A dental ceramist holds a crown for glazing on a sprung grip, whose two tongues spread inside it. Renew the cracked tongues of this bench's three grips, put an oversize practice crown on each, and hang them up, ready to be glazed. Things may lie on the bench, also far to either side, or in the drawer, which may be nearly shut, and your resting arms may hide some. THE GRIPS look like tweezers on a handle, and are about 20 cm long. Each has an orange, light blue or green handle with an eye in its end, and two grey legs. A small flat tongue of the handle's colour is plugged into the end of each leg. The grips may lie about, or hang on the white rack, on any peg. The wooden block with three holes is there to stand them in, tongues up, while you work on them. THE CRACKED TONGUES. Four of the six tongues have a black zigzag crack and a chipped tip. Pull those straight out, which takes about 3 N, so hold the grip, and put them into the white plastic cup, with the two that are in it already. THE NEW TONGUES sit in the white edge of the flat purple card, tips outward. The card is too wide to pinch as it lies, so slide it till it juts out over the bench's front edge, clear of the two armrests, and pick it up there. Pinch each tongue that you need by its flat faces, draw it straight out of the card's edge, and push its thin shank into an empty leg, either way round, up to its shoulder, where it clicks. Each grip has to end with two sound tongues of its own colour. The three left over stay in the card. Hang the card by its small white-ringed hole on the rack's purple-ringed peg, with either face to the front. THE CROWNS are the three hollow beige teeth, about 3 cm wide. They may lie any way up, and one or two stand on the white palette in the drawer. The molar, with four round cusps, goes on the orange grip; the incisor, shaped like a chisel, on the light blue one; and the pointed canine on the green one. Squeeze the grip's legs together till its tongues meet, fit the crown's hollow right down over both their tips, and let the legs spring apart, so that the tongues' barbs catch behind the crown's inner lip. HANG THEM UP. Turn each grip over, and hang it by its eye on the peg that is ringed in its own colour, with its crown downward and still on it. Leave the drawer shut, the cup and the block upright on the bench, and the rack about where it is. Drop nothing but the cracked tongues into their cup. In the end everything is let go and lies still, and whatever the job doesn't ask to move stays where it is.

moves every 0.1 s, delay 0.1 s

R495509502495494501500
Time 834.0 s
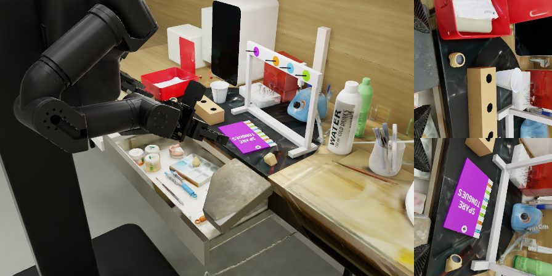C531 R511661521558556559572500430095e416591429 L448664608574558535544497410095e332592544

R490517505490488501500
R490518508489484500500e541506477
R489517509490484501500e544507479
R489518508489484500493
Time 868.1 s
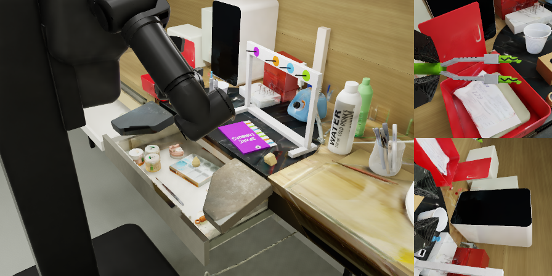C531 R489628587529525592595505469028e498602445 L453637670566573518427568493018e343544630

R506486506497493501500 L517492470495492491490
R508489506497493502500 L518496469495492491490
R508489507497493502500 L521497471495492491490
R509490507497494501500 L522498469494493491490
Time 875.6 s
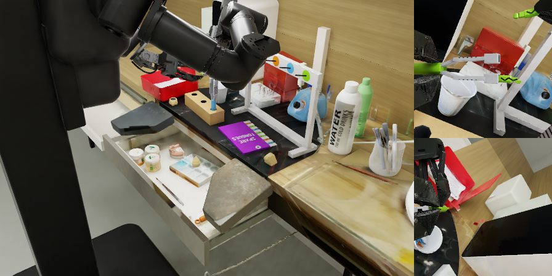C531 R505620615484557580596528500004e521585482 L496652632589537528485580442018e370583636

R514515521495496493497
R515521520495495492497
R511518515496496493497
R510521513497496493497e497499519
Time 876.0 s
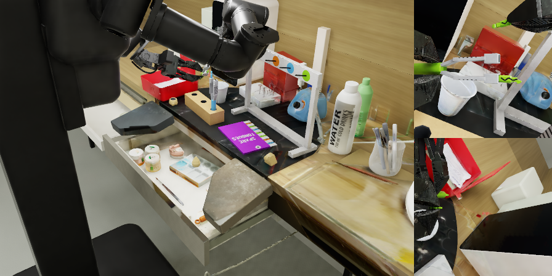C531 R512629623486564575598517504004e521582493 L496652632589537528485580442018e370583636

R510527513497495492497e495501519
R508530512496494493497
R504531511497493493497
R504530510498494492497
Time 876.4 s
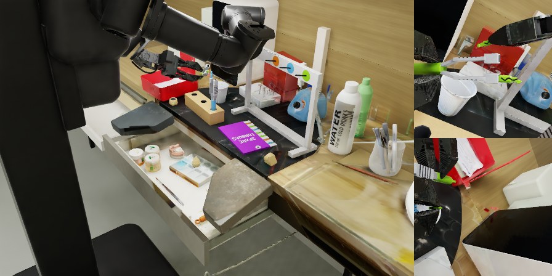C531 R515641627487569572599506512004e520582500 L496652632589537528485580442018e370583636

R501529507498494494497
R499516504499496497497
R499512502499497497497
R498513502500497497497
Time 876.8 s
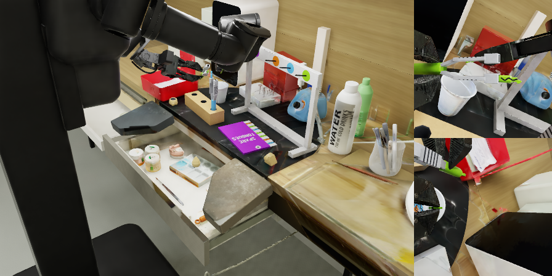C531 R515649629486570570598501518004e518583503 L496652632589537528485580442018e370583636

R497514501500497497497
R497513500500497498497
R497510500500498498497
R498509500499498499497
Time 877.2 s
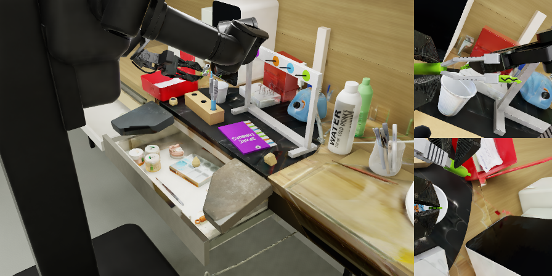C531 R514653629486571569598498522004e517584504 L496652632589537528485580442018e370583636

R498508501499498499497
R499507501500499498497
R499505501500499498497
R499505500
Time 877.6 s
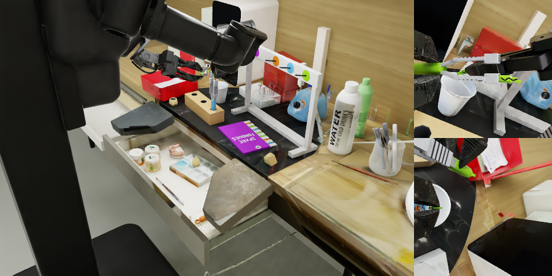C531 R513656629486571569597496523004e517584505 L496652632589537528485580442018e370583636

R499502501
hold
hold
hold
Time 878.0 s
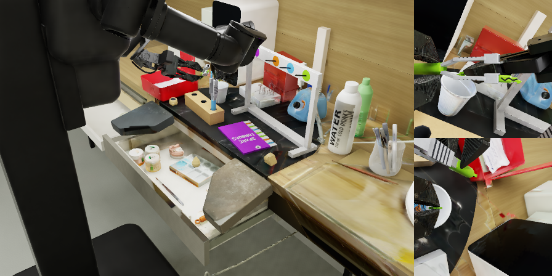C531 R513656629486571569597496524004e516584505 L496652632589537528485580442018e370583636

hold
R500500500500499500514
R500500500500499500513
R501499500500500500511
R501499501501500500505
hold
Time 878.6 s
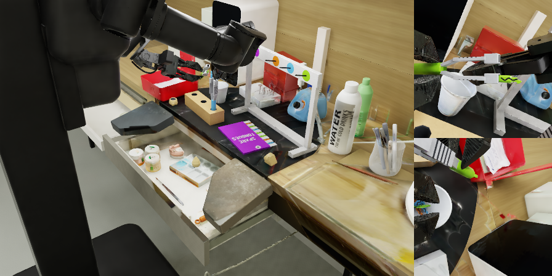C531 R513656629486571569597496524016e517584505 L496652632589537528485580442018e370583636

hold
hold
hold
R504488500499503499500
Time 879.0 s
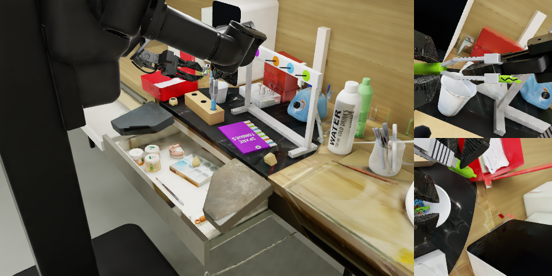C531 R513656629486571569597496524016e517584505 L496652632589537528485580442018e370583636

R507474501497506498500
R511459503498508497500
R513453503498509496500
R510456498499508497500
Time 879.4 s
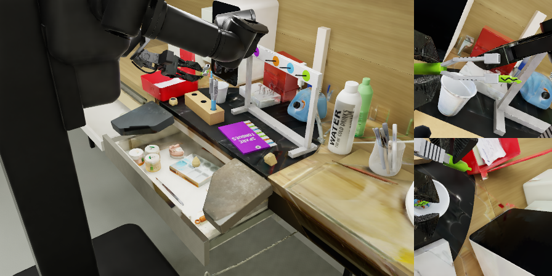C531 R518643628498575566599493512016e519580505 L496652632589537528485580442018e370583636

R506458495501506497500
R502467487502504498500
R501472482502503499500
R497480475503502500506
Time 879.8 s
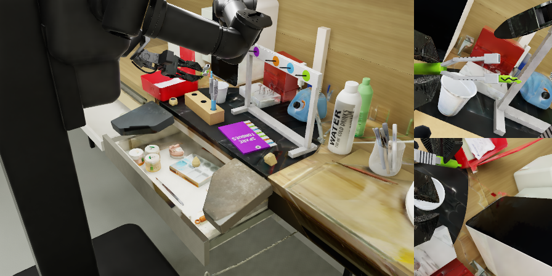C531 R519631623503574567599491506016e521578501 L496652632589537528485580442018e370583636

R494484472505501501506
R490493467506501504508
R489498465507501505505e498520451
R491502471505501504500e496517461
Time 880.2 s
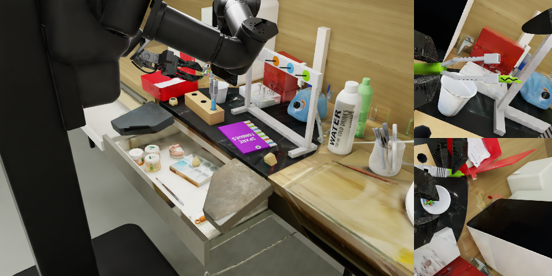C531 R515626610501568574600495504024e522583485 L496652632589537528485580442018e370583636

R487506472506500508500
R482506471509500511500
R489510473506501509500
R487513478506500510500
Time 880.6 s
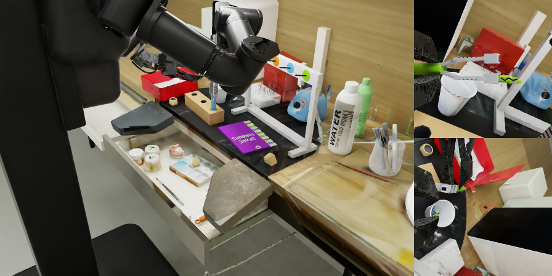C531 R509627601492559581600507504025e519588468 L496652632589537528485580442018e370583636

R483510484509499513500
R484517486506500513500
R487517493505500511500
R490515506503500507500
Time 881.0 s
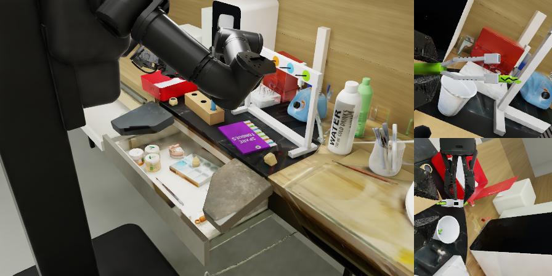C531 R504631598483549586597521507025e515591461 L496652632589537528485580442018e370583636

R493517512501500503500
R493509512
R494507511500499501488
R496507511500500501488
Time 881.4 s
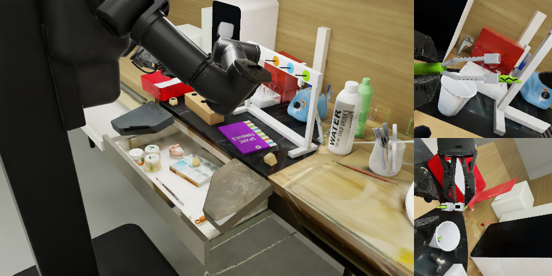C531 R502636602482548586597524507023e513595462 L496652632589537528485580442018e370583636

R495506511501500501491
R496505509
R496505508
R497504507
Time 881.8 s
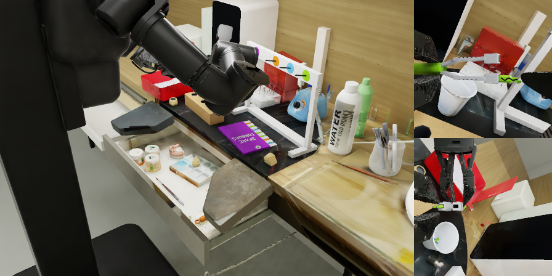C531 R501638605482547586597524506014e513597466 L496652632589537528485580442018e370583636

R497503507
R498503508
R497501507
R498500504500499500495
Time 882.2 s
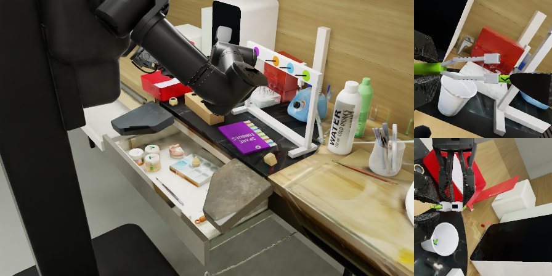C531 R501640608482547586597524507014e512598468 L496652632589537528485580442018e370583636

R499499502500499500495
hold
hold
hold
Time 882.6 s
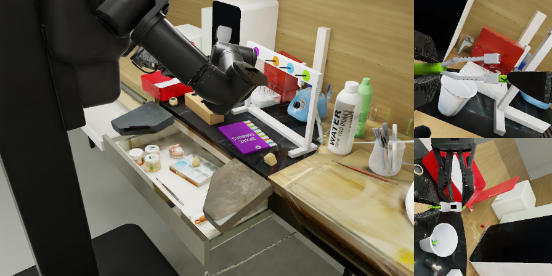C531 R501640608482547586597524507008e512598468 L496652632589537528485580442018e370583636

hold
hold
R500500500500500500493
R500500500500500500493
hold
